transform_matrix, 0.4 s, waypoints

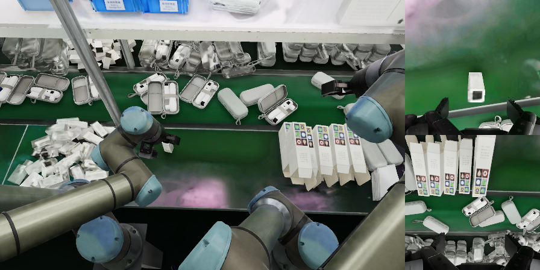R 372 -361 419, 48 -1 -88, -1 100 -1, 88. L 370 177 127, 34 -8 -94, 21 98 0, 86. Camera -92 14 964, 50 1 -86, 3 -100 0
right matrix: -0.876 -0.008 0.483 0.372 -0.013 1.000 -0.007 -0.361 -0.483 -0.013 -0.876 0.419; gripper: 0.088
left matrix: -0.917 0.214 0.337 0.370 0.200 0.977 -0.077 0.177 -0.345 -0.003 -0.938 0.127; gripper: 0.086

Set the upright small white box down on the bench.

left matrix: -0.916 0.214 0.338 0.390 0.200 0.977 -0.076 0.173 -0.346 -0.002 -0.938 0.074; gripper: 0.058
